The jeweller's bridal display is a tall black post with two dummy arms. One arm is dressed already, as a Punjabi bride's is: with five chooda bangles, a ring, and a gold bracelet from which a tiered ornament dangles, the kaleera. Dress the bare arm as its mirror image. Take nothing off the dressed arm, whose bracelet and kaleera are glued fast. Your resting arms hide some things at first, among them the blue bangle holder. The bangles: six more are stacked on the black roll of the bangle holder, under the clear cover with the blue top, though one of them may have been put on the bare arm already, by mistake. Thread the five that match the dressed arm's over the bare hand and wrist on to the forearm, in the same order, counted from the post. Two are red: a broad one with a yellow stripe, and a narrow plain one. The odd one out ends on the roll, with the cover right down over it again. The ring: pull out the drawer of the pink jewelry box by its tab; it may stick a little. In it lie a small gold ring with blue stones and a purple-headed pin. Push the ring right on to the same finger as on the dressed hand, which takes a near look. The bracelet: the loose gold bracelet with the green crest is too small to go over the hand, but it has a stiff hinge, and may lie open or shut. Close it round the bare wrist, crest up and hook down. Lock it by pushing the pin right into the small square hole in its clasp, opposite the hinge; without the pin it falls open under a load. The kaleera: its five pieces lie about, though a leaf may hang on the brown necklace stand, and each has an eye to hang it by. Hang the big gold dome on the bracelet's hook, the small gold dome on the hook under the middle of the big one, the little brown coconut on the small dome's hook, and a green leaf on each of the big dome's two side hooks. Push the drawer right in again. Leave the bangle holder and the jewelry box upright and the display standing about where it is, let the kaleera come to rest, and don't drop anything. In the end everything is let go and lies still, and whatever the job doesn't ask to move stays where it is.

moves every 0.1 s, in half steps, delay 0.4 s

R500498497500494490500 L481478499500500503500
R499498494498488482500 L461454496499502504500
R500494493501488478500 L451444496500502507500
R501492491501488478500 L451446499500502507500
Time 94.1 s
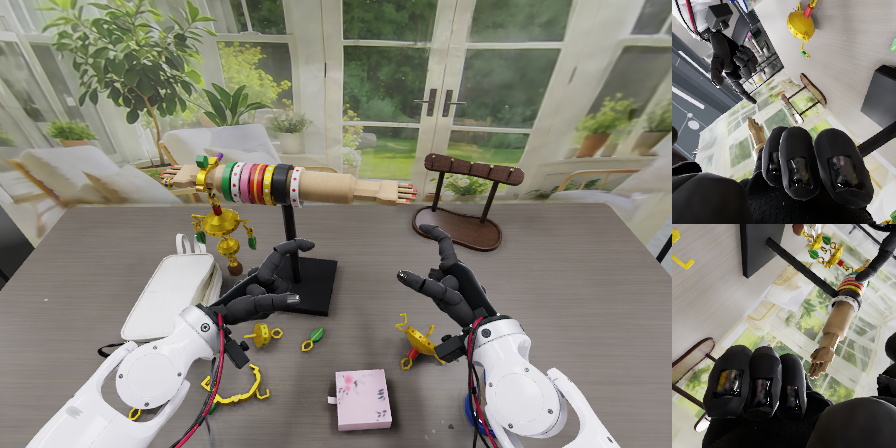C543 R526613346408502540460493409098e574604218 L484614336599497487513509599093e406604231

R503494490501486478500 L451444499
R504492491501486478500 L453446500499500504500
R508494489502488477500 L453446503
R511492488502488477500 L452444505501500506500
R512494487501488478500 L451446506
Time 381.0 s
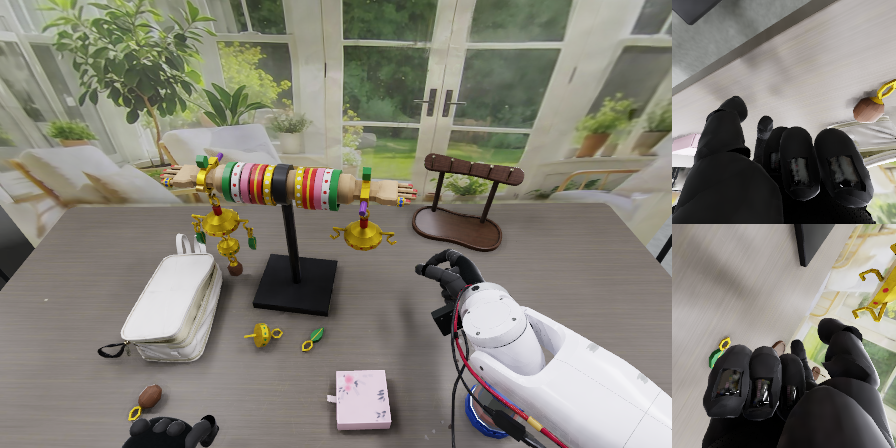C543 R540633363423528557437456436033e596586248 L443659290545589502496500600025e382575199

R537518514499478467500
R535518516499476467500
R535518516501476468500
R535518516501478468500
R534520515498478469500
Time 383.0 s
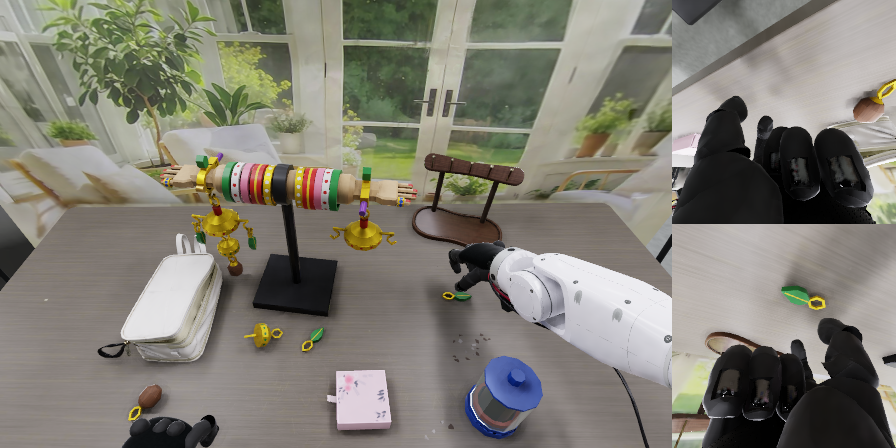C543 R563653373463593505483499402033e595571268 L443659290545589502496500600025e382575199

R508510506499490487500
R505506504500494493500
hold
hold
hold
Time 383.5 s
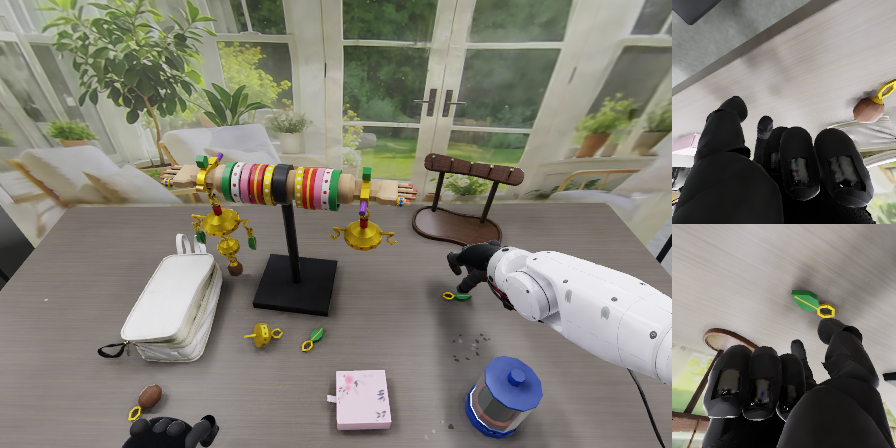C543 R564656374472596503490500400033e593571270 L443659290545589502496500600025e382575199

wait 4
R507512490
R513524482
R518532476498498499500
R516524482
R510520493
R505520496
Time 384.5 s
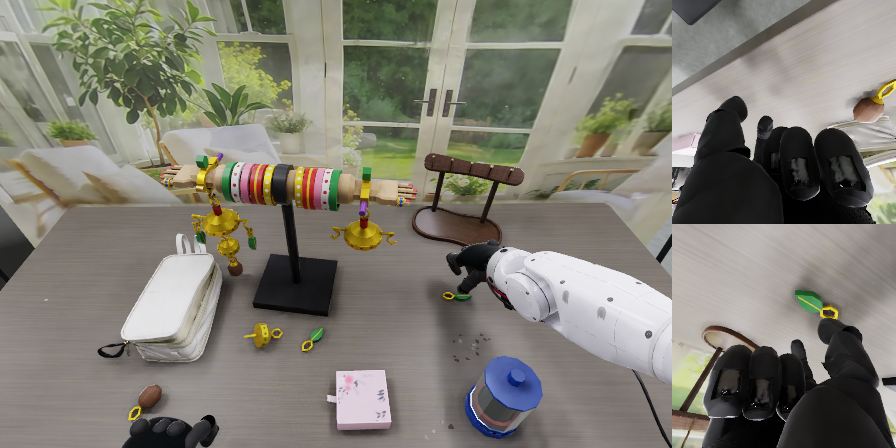C543 R565657374474596503492501400033e593571270 L443659290545589502496500600025e382575199

R501522496
R498520496
R500518497
R500518497
R500518497
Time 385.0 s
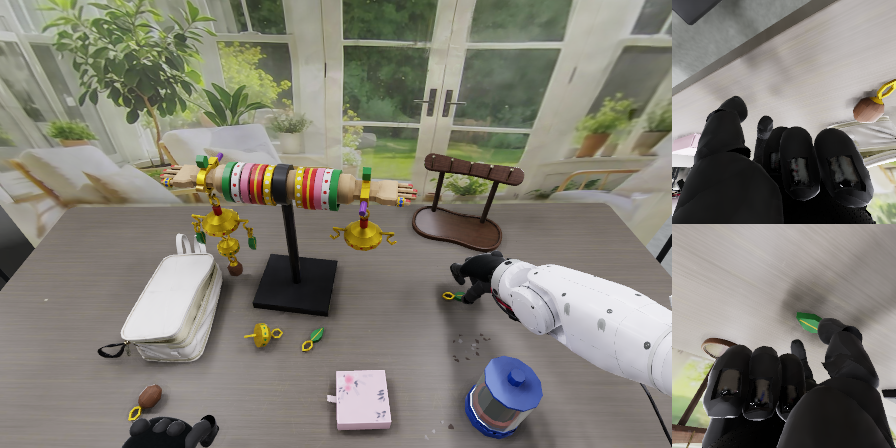C543 R567663371474597502493501400033e592573269 L443659290545589502496500600025e382575199

R500512497499500502495
R500506497499500502495
R502502497500502500489
R501502498500502500489
R500502497499500502489
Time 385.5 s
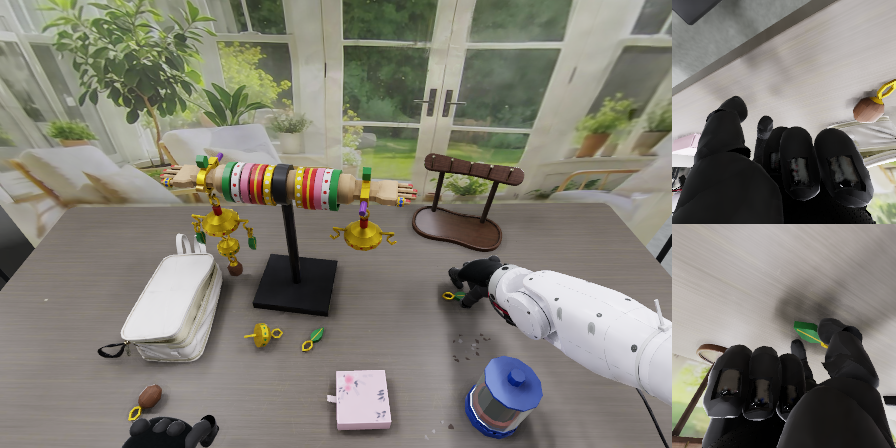C543 R567666371474597502493500400032e590575270 L443659290545589502496500600025e382575199

R501502498500500500492
R503502500500500500493
R501502498500500500495
R501502498500500500495
R500502500500500500505
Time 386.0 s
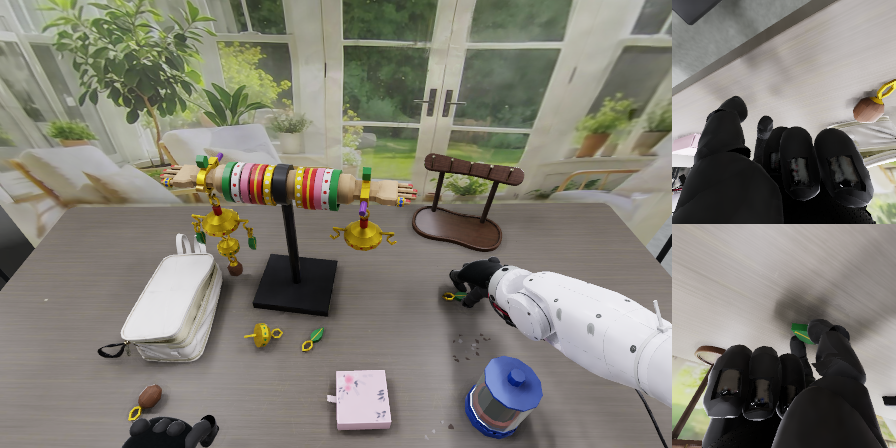C543 R567666371474596502493500400017e590575270 L443659290545589502496500600025e382575199

R498502499
R501500498
R500500497
R498476499 L522472528504504498500
R500452500 L543442556509508494500
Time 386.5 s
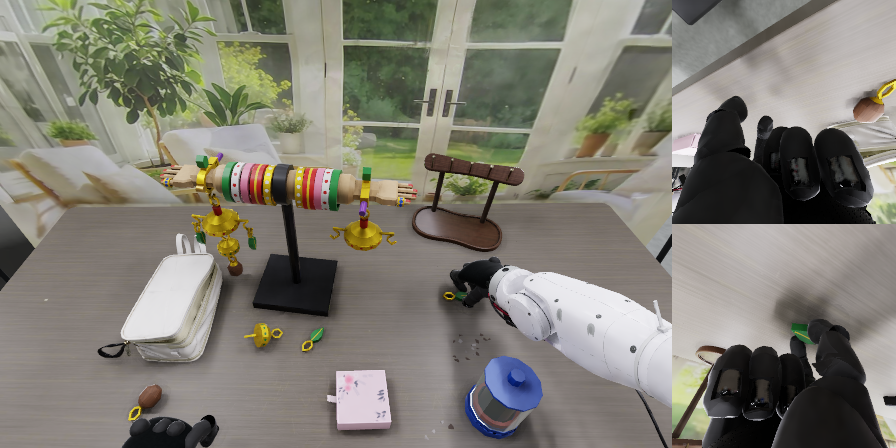C543 R567666371473596502493501400017e590575270 L443659290545589502496500600025e382575199

R503430507 L555422574516512492500
R501424508 L553424573515512493500
R489456495494504505500 L546434563512510494500
R478486479486506512500 L542442555512508494500
R472504470482506514500 L538450547509508494500
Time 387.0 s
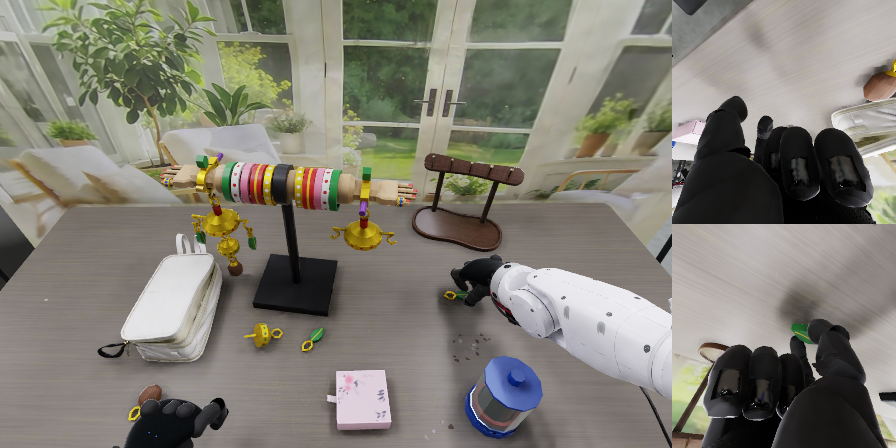C543 R567660370474597501493499400017e593572268 L450650299548587504500495600025e382578202

R484502481489502509500 L525468530505504496500
R480500483490502510500 L524466532505504496500
R473500476487504515500 L530462537506506495500
R466502468484504515500 L536448549511508495500
R480500480490502510500 L524468532507504497500
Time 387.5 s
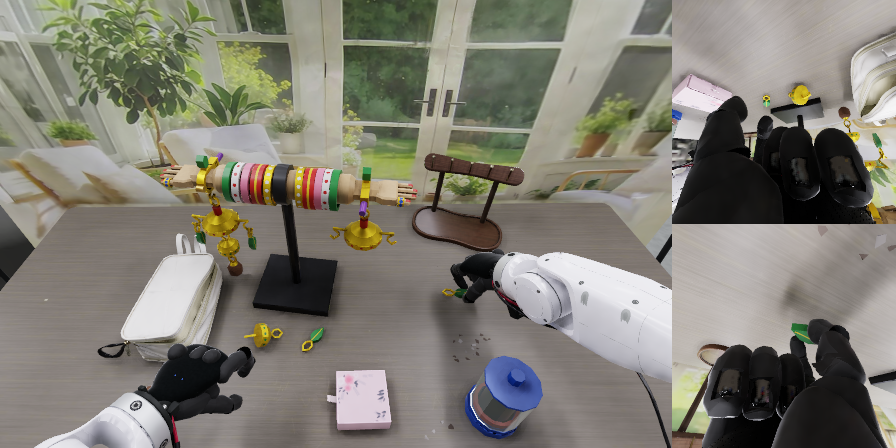C543 R563656365467594492490488401017e597569267 L459637311552585508507486599025e383583210

R465498490495502511500 L524468532505504496500
R444500492495502516500 L530462537505506496500
R425502488493500520500 L536450549509508494500
R450500494496500512500 L522468531505506496500
R452496495499500512500 L522470531505504496500
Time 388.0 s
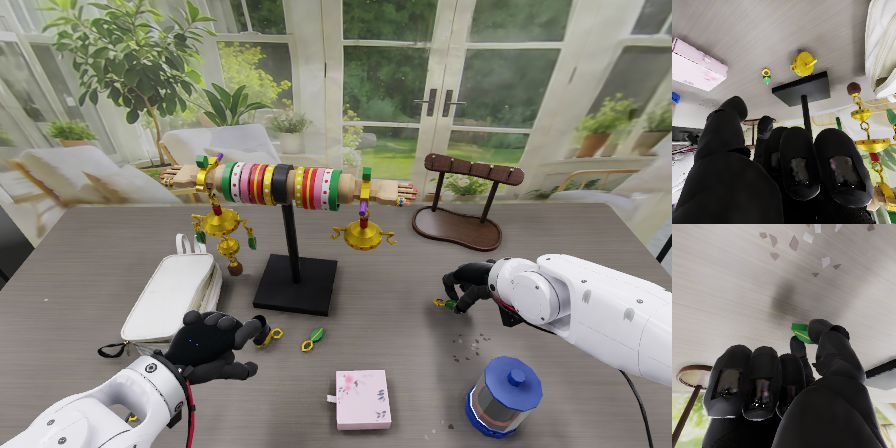C543 R557657359457589484488477403017e597570266 L465629319555583509512482598025e386588216

R440496494497502518500 L529462538508506496500
R422498488495500521500 L538450547509508494500
R453498493496500512500 L522470531505504496500
R453496493497500510500 L522468531507504497500
R441494492497502515500 L530462537507506497500
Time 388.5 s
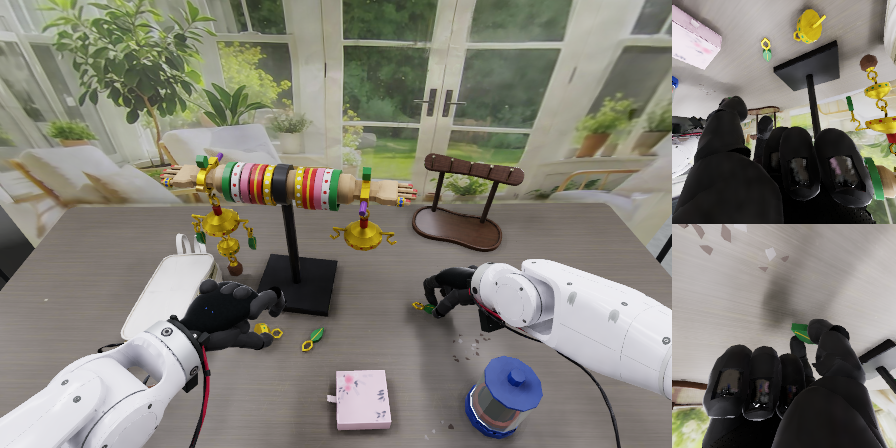C543 R544658357446582481491472405017e595572266 L471620327558581510516476596025e389592223

R422492488495502521500 L536450549509508494500
R450494494498502513500 L524468532505504496500
R453494493496502512500 L522470531505504496500
R443492491495502516500 L530462537505506496500
R426490486493500520500 L536450549508508496500
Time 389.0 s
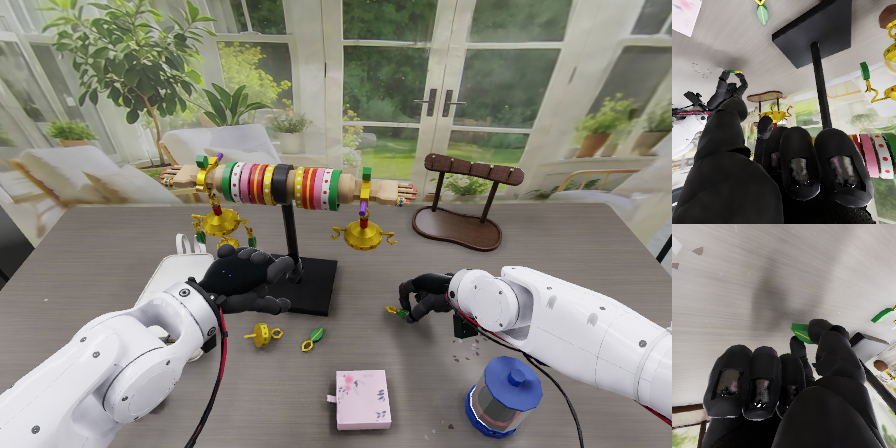C543 R530658354436573478494466406017e592576267 L478610336561578512520470593025e393596233

R451492492496500512500 L524468532507504497500
R451490492496500512500 L522468531505504496500
R442488488495502516500 L530462537506506495500
R426486483493502520500 L538448547509508494500
R453490490496502512500 L525468530505506496500
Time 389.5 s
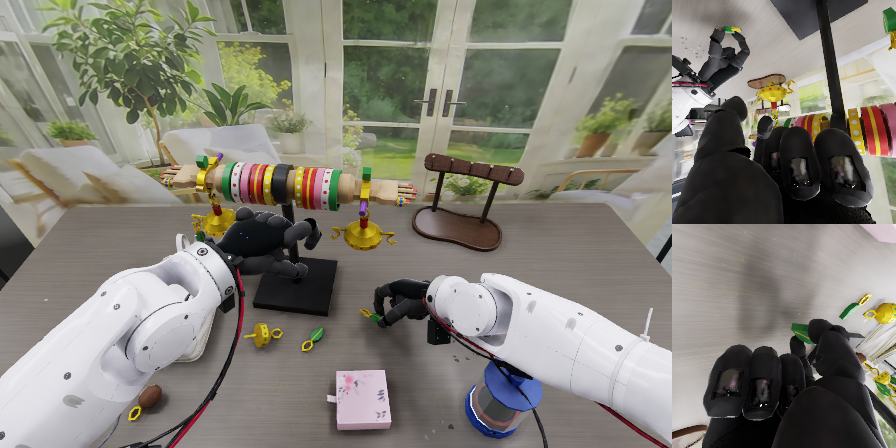C543 R516657351427564475497461408017e588579268 L485601345564576513524464590025e399598243

R454486492496502512500 L511486513
R443484486493504517500
R427480482490502520500
R428480480490502520500
R428478480490502520500
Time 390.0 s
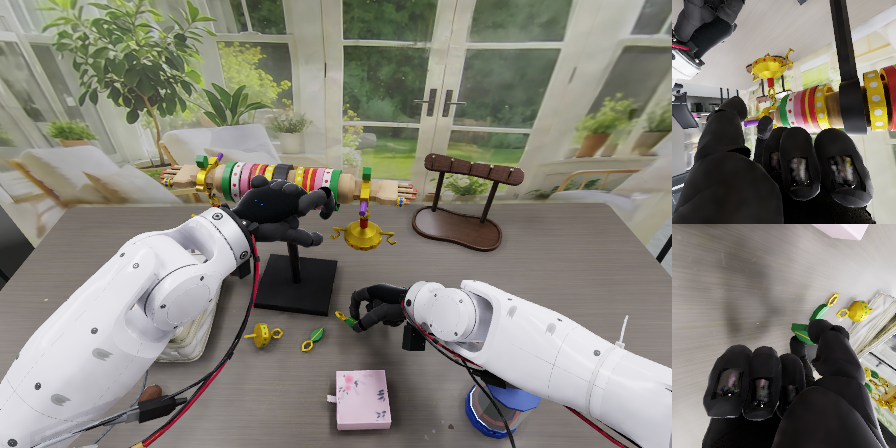C543 R503655348419553474500456410017e584583268 L490593353567573514527459587025e403598252

R429478478490502520500
R429476478490502520500
R432474478489502519500
R432472478489502519500
R432470478488502521500
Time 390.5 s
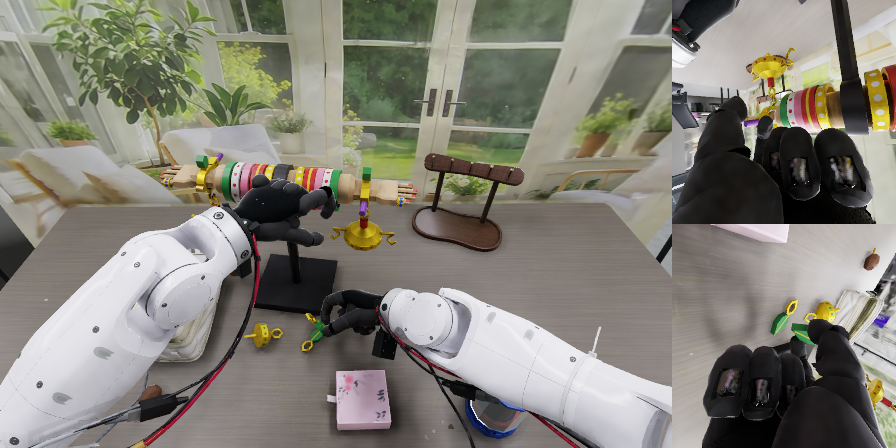C543 R486651342411535471507448415017e579587267 L491593353567573514527459587025e404598252

R433470476488504521500
R434470475488504521500
R436466473488502521500
R436464473486502519500
R438464477486502519500
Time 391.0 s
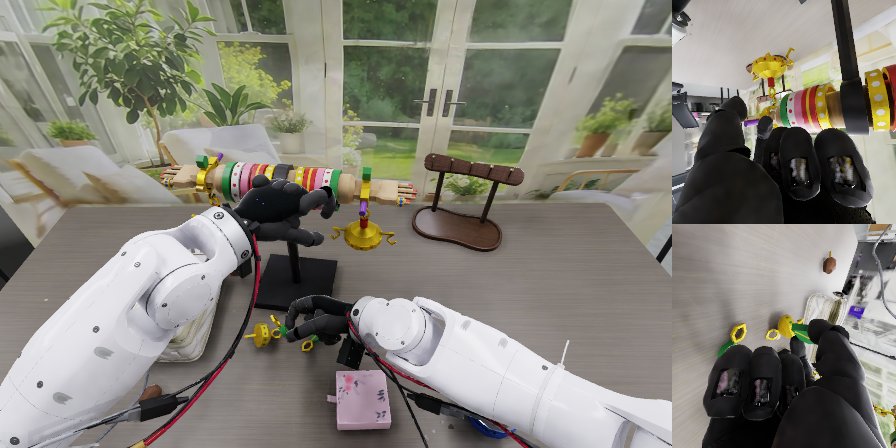C543 R470645336406517471514441421017e573591267 L491593353567573513527459587025e404598252

R439460475485502521500
R439460475485502521500
R442460475486502519500e474510498
R443456476483502520500e474508498
R443454476482502522500
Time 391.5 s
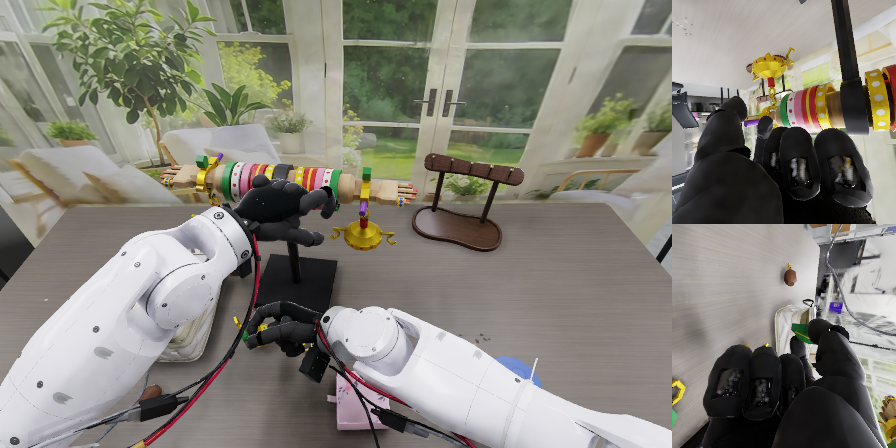C543 R456638330404499472522435428017e567595265 L491593353567573513527459587025e404598252

R451458482486502519500
R459454495485508521500
R466448510481514526500
R491456533484522525500
R517470555489528522500
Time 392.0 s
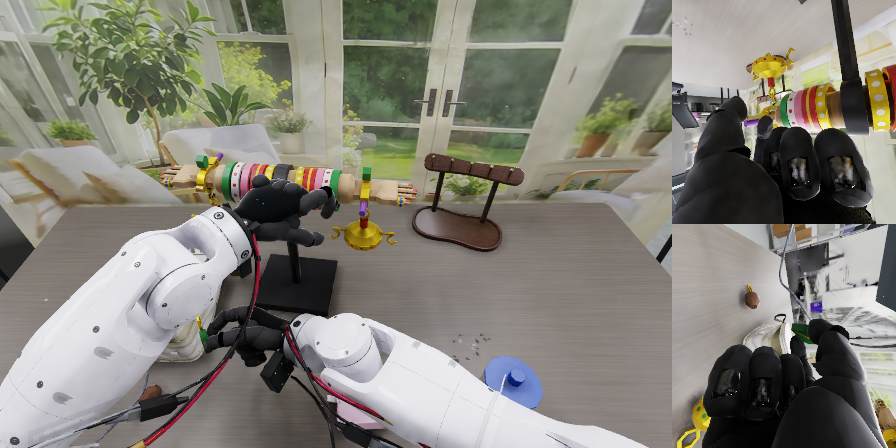C543 R441628323406476475534429438017e560599263 L491593353567573513527459587025e404598252

R539488563492528514500
R545498560496524509500
R549504558498524506500
R557508558499524504500
R557508554499524504500
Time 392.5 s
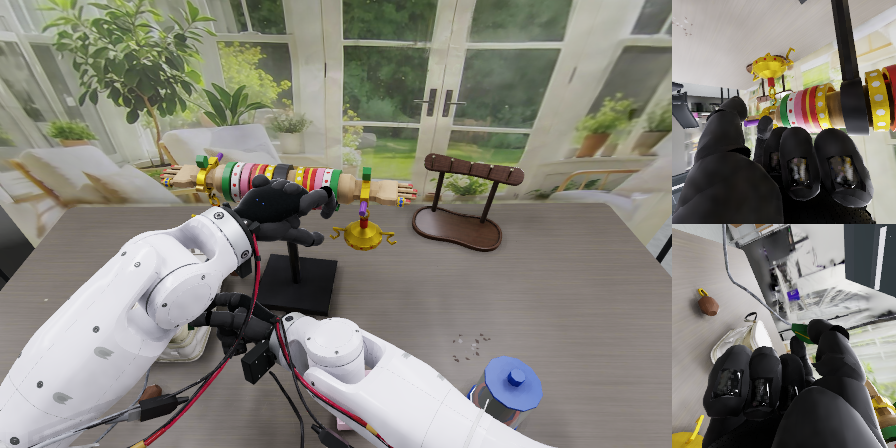C543 R440619330410458494537429440017e556602259 L491593353567573513527459587025e404598252

R557510554499524504500
R559510548498524503500
R564512548498524503500
R563510546499524504500
R566514542498524503500
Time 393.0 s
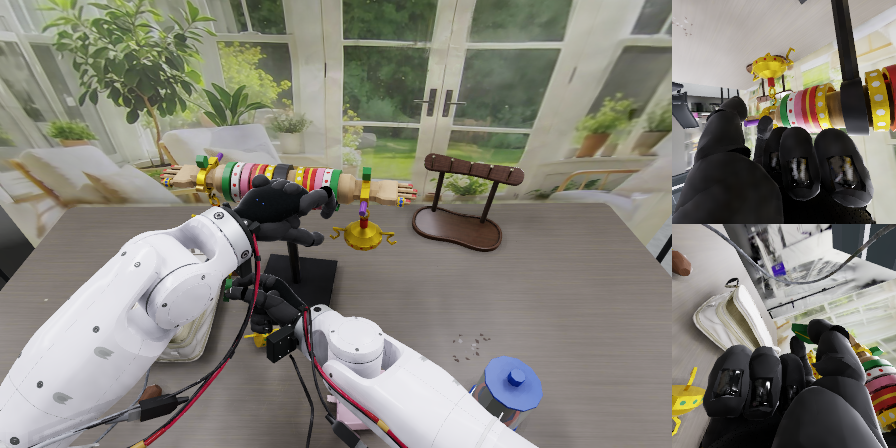C543 R452620343413453513528430434017e557603256 L491593353567573513527459587025e404598252

R566516538498522503500
R566514538498522503500
R569516538498522503500
R570516533498522503500
R567516531499522502500
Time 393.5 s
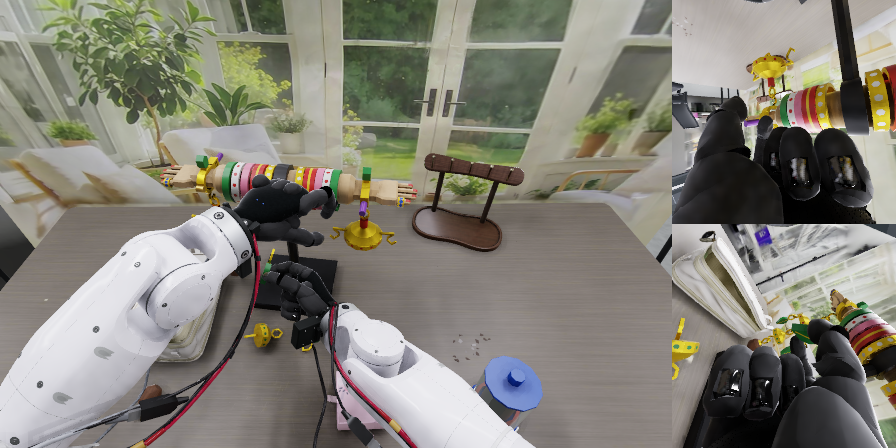C543 R468624355419450532516430431017e559604253 L491593353567573513527459587025e404598252

R543510519500514500500
R537508514499512502500
R537508514499512502500
R537508514500510500500
R531506512500508500500
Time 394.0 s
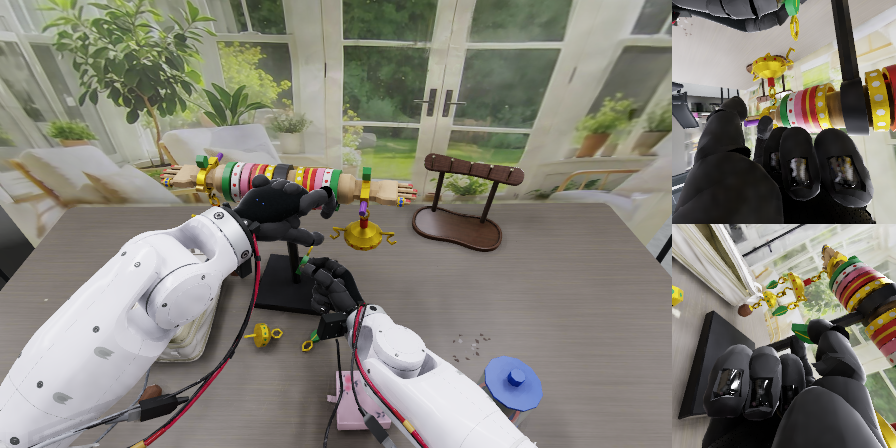C543 R482627361427449545506429430017e561605251 L491593353567573513527459587025e404598252

R526504509499508502500
R521504508499506502500
R519502508500506500500
R519500508
R519502508500506500500
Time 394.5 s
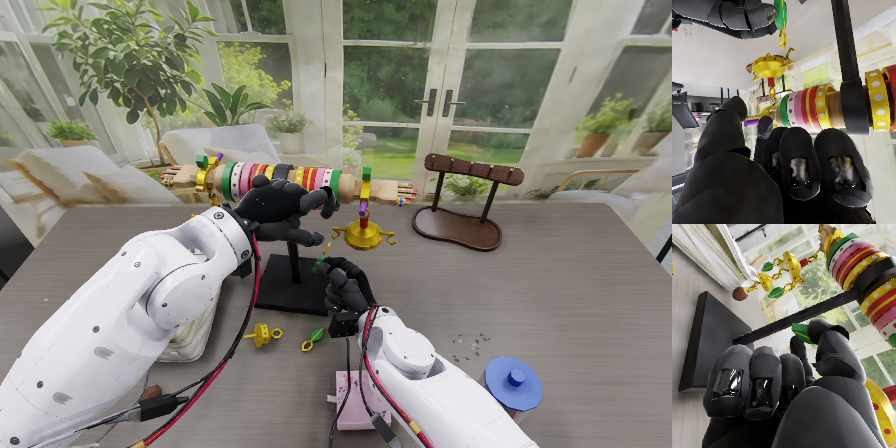C543 R488629363431449551502428430017e561605250 L491593353567573513527459587025e404598252

R517502507
R511502505
R508498503
R505498504
R505498504
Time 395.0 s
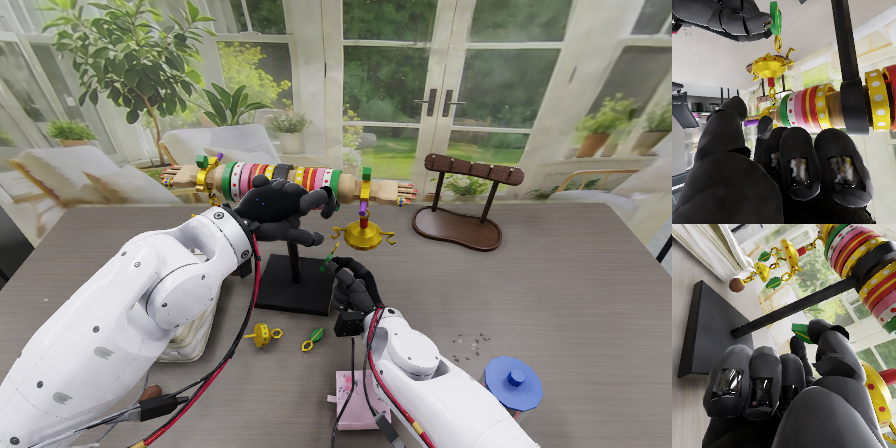C543 R492630365433449554499428431017e562605249 L491593353567573513527459587025e404598252

R503498502
R503496502
R503498502
R503498502
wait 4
R486500502498498499500
R472500504
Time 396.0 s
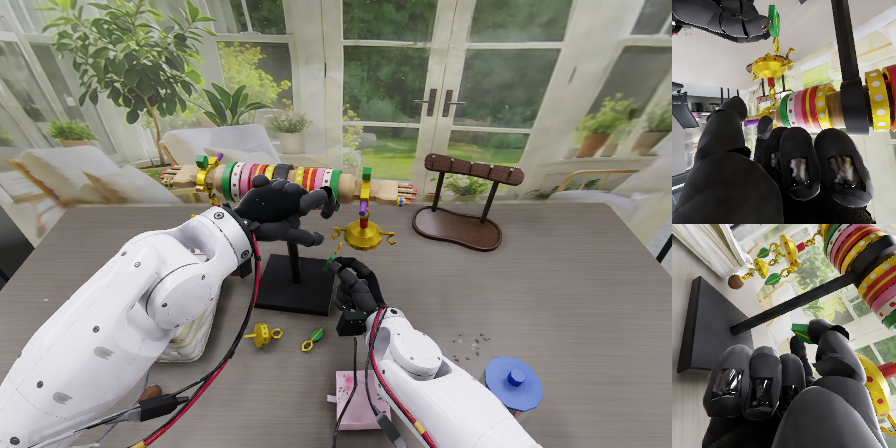C543 R493630365433449554499428431017e561605249 L491593353567573513527459587025e404598252

R460500503497494500500
R460502501497492500500
R472498512
R480496520
R486494522
R491496516
R493494513
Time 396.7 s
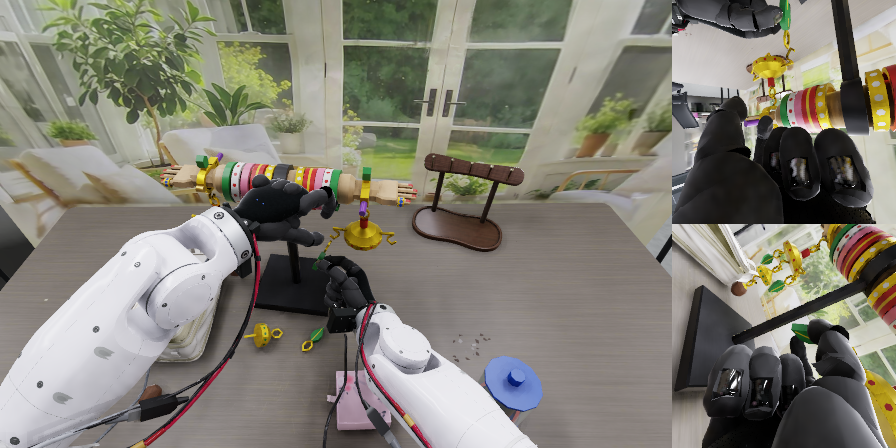C543 R487630367431450553501427432017e559604252 L491593353567573513527459587025e404598252

R496494512
R498492513
R499494514
R497496510
R496498505
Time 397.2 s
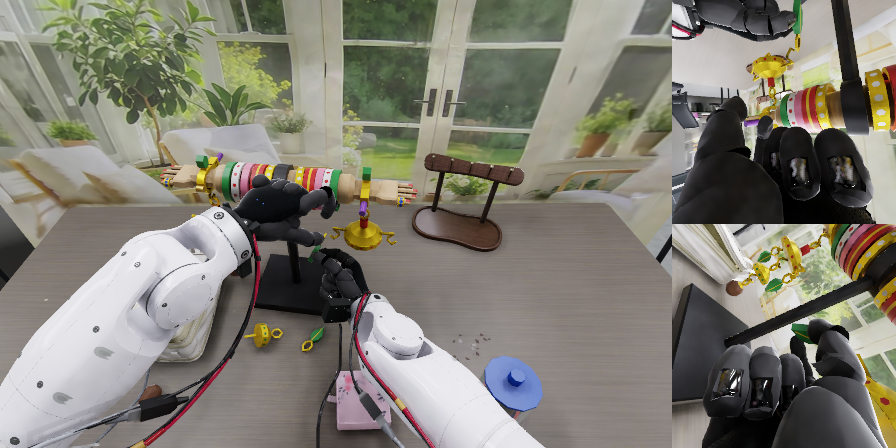C543 R486629371431450553501427432017e556603256 L491593353567573513527459587025e404598252

hold
hold
hold
hold
hold
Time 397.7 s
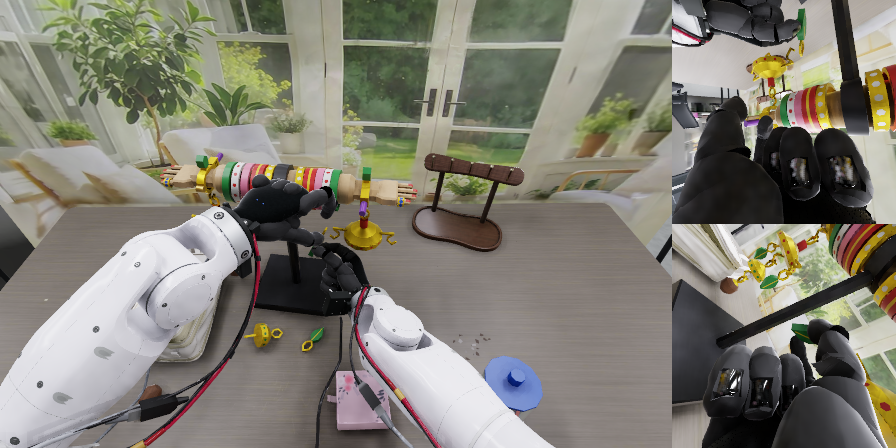C543 R486628373431450553501427432017e556603257 L491593353567573513527459587025e404598252

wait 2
R500498500
hold
R511496498
R521498498
R520502497
R515506496
R512508497
R515510496
R515512496
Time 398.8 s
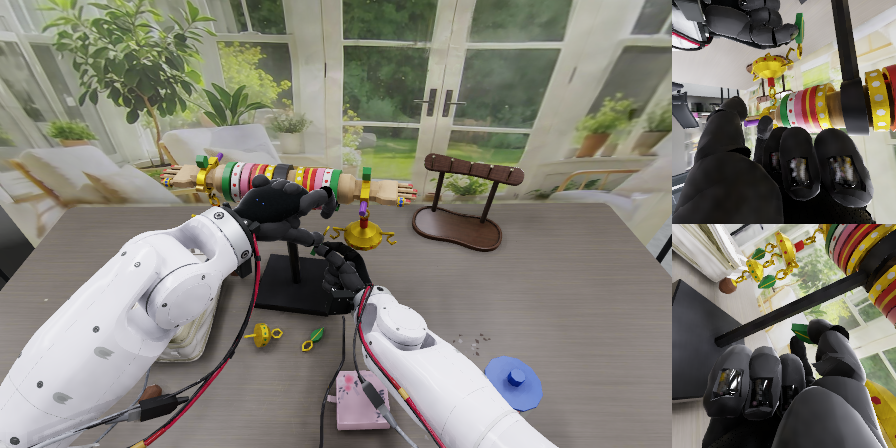C543 R487627373431450552502427432017e557603257 L491593353567573513527459587025e404598252

R511510498
R508512499
R506512499
R504510498
R501504498
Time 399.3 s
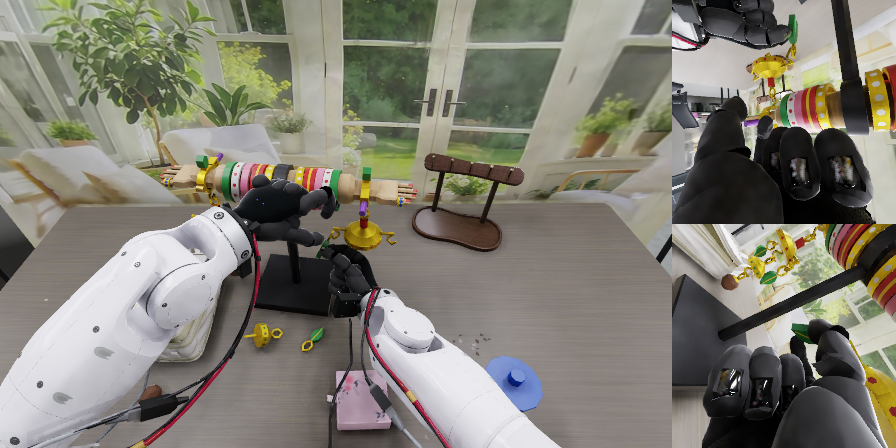C543 R490629372431450552502427432017e558603256 L491593353567573513527459587025e404598252

hold
hold
R500502500499500502517
R500502500499500502517
R500502500499500502510
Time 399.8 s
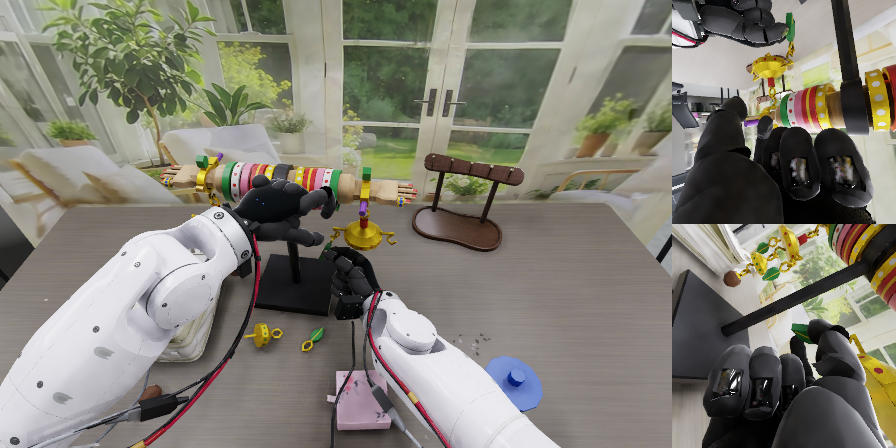C543 R491630372431450553501427432017e558603256 L491593353567573513527459587025e404598252

hold
hold
hold
hold
R513504492500508500500
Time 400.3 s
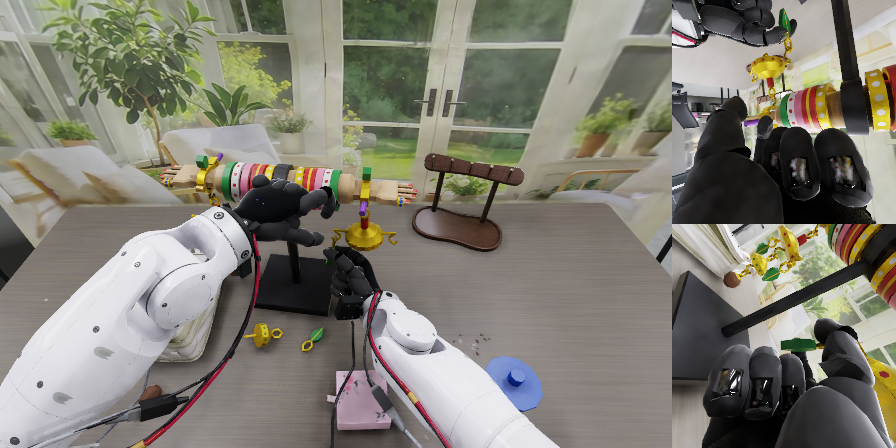C543 R491630372431450553502426432027e558603256 L491593353567573513527459587025e404598252

R529508484500516500500
R521508485500510500500
R519508487501510498500
R523504489501512498500
R522508486500510500500
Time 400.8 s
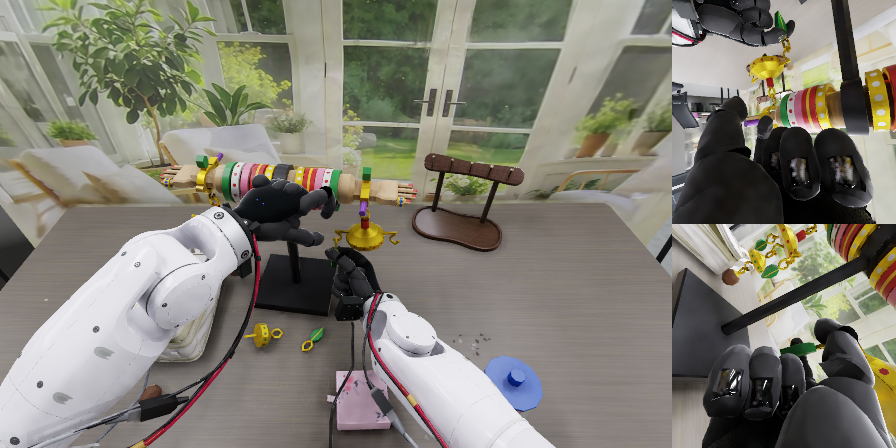C543 R493631372434449555500426432027e558603255 L491593353567573513527459587025e404598252

R515504493
R511502495501506498500
R514500495501508498500
R513502492500508500500
R513502492500506500500
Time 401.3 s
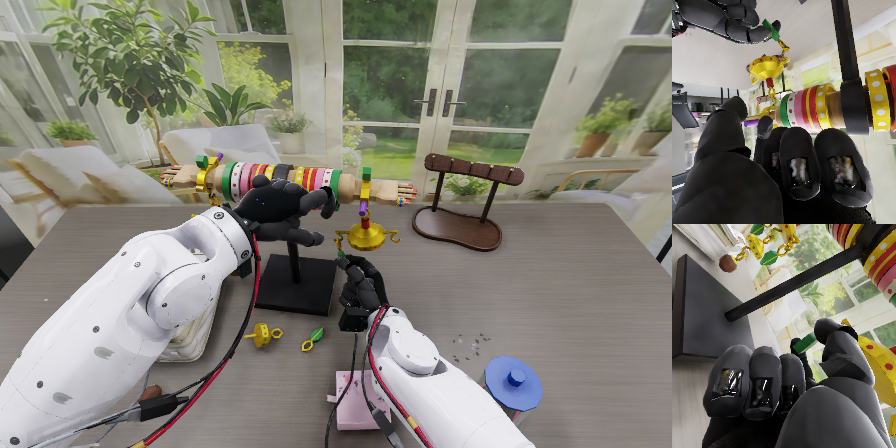C543 R497633368439450561494426433027e559605250 L491593353567573513527459587025e404598252

R513504492500506500500
R512502494
R507500497
R504498501
hold
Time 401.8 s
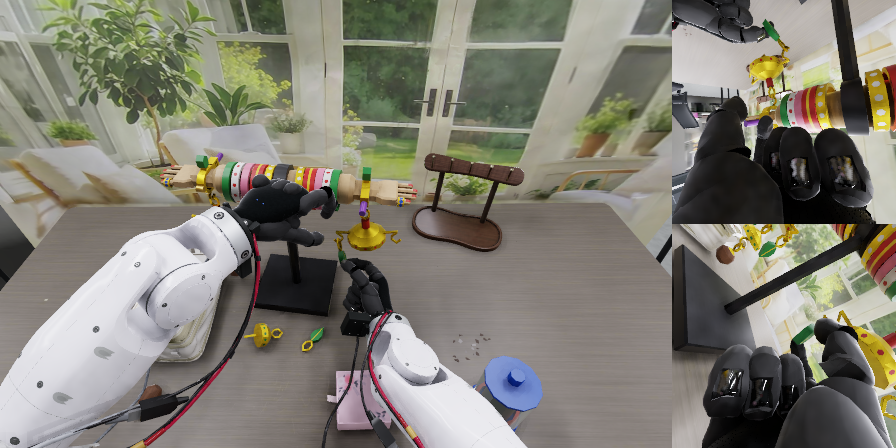C543 R500634367443450565489426433027e560606247 L491593353567573513527459587025e404598252

hold
hold
hold
hold
hold
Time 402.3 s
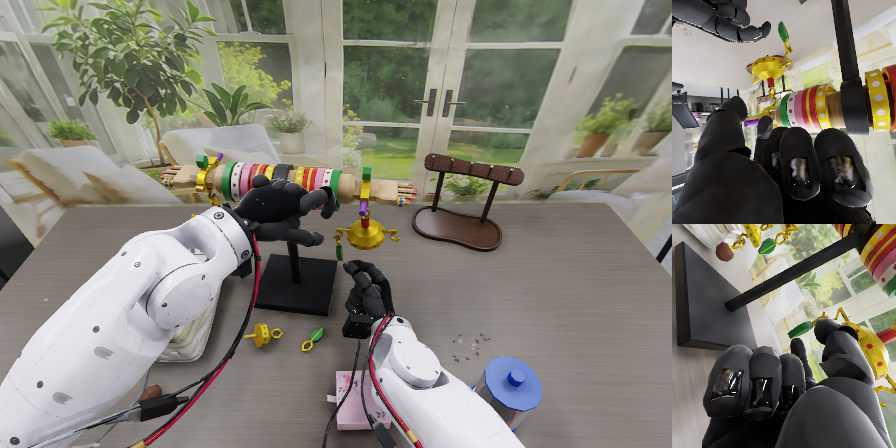C543 R501634366443450566489426434027e560606246 L491593353567573513527459587025e404598252

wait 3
R493502493504498491500 L481516482496492499500
R487504488508494481500 L463532463490486497500
R483510483508490479500 L454544452485484497500
R490508490502494487500 L469528468490488497500
R491508489502494487500 L469528468491488499500
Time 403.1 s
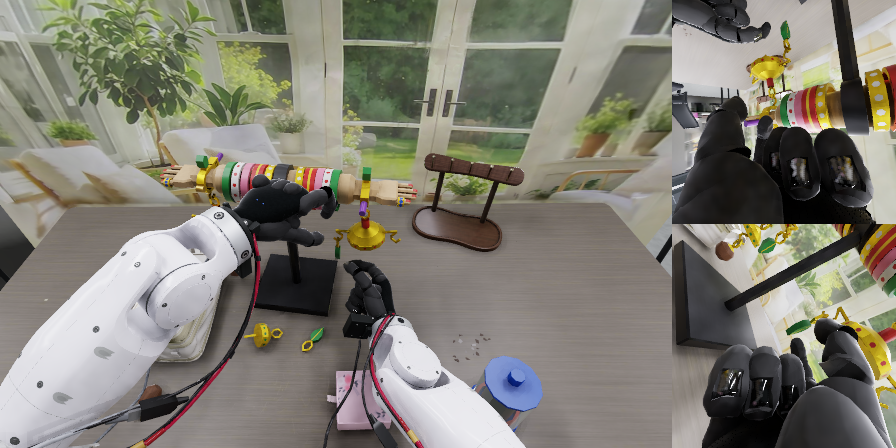C543 R501634366442450565487428432027e561606246 L490593352568572514525459588025e403598250

R483506485507492480500 L459532461490486497500
R483510483508490479500 L452542453487484498500
R488506489505492486500 L468526469491490499500
R489506487505492486500 L468526469491490499500
R485506487506492482500 L457530464490486497500
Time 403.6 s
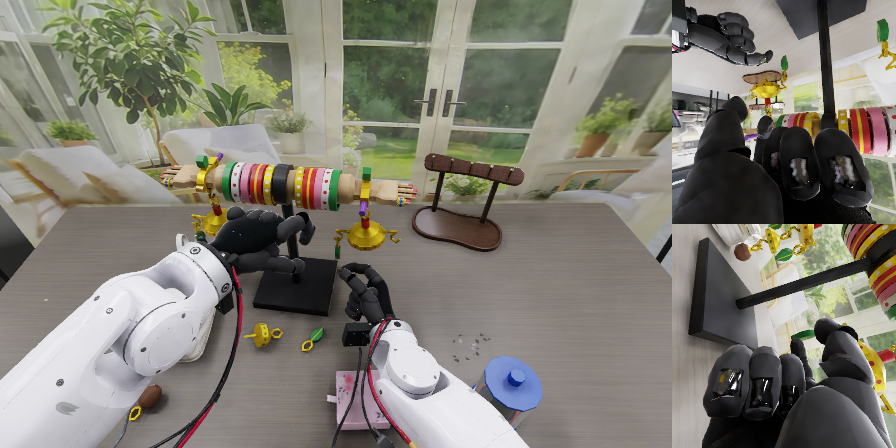C543 R498635363431457558480434427027e563605247 L480602342568572515512468594025e398598238

R483510483506490477500 L451542455487484498500
R488506489505494486500 L468528469491490499500
R490506490505494486500 L467526471491490499524
R485506487506492482500 L456530466491486499524
R485508484508490479500 L449540458488484499513
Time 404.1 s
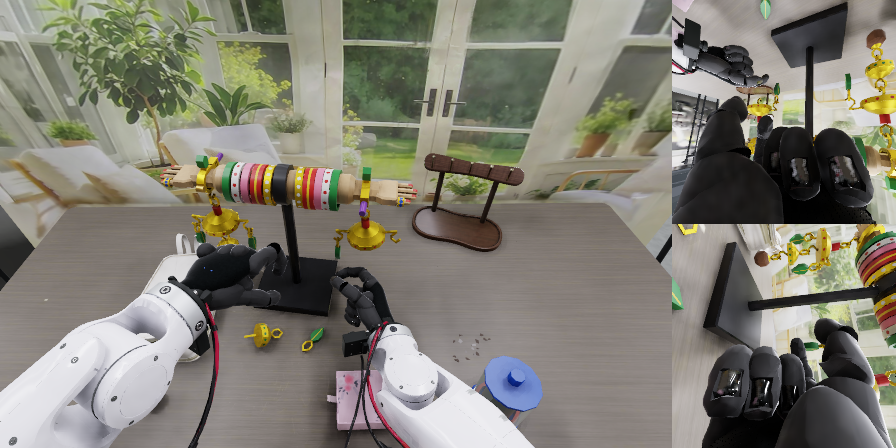C543 R495636360421464551477441423027e565605247 L472609334567572516502476597025e394596226

R488506489505494486500 L467528471491490499500
R488506489503494485500 L464526474491490499500
R484506488506490482500 L452530470488486499500
R483506485508490479500 L443540463487482501500
R490506490505494486500 L463526476492488501500
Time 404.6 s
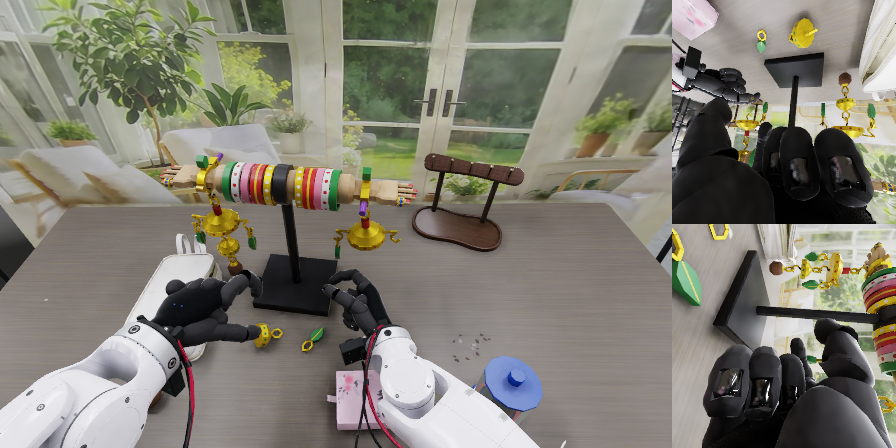C543 R492638357413475543473450417027e567603248 L462617326567572517490485598046e391592213

R487506491505494486534 L463526476490490500500
R484506488506492482534 L452530475488486499500
R482506487508490479517 L441540469487482501500
R487504491505492486500 L461526479492490501500
R489504492505494486500 L460528483492488501500
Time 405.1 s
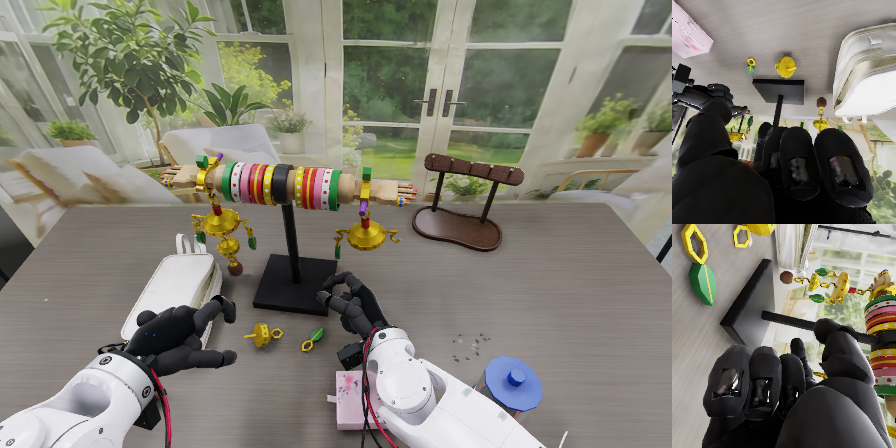C543 R489639354408485537472458414036e569603249 L452624320565573519480493598046e389588205

R485506489506492482500 L448532483489484502500
R482506487508490479500 L438542477484482501500
R487504491505494486500 L459528485490488500500
R489504492505494486500 L457528488492486501500
R484506491506492482500 L447534491487482501500
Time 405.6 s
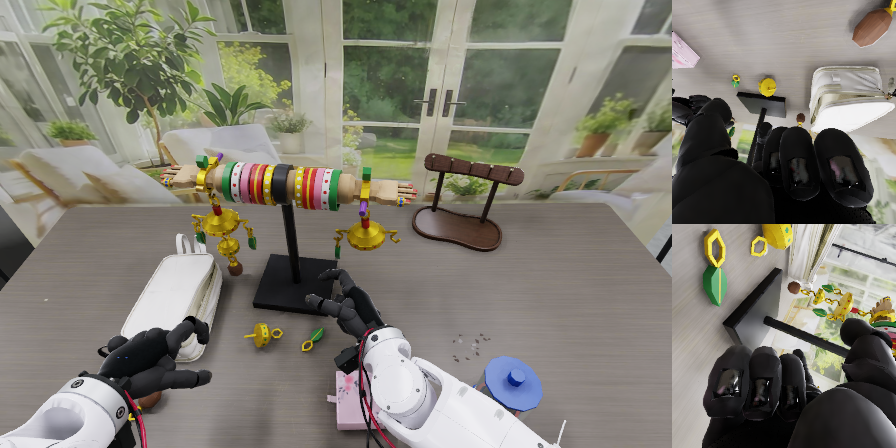C543 R485640352404498529473468409061e571601251 L440632314563575520467503594046e389584198

R483504490508490479500 L435542490484480501500
R486502492505492486500 L457526494490488503500
R487504493505492486500 L457528498490486503500
R484506491507492480500 L449536503486482502500
R481506489508490479500 L439542505483478503500
